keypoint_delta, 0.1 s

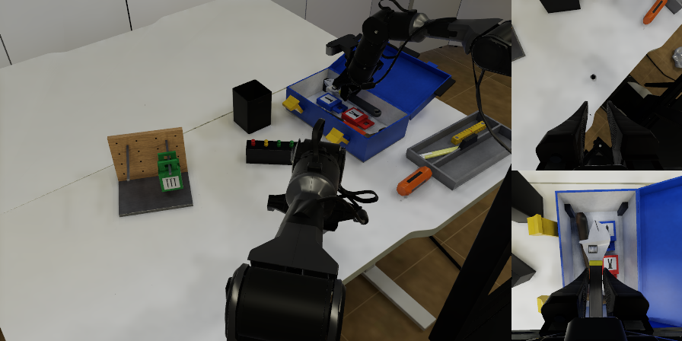R 230 695 1027, -16 95 26, 81 -2 58, 20. L 96 634 547, 6 94 33, 98 0 -18, 29. Camera 803, 0 68 73, 100 0 0

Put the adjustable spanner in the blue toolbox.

R513505543506496513473497491 L500500500500500500500500500
